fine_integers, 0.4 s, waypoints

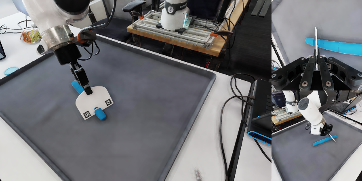R 678 -6 74, 16 54 -83, -29 -78 -56, 3. Camera 878 362 461, -54 -42 -72, -57 82 -6
67823,-634,7377,-25085,4360,-980,347

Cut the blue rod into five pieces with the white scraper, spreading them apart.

69040,1267,9359,-28695,4733,-588,12
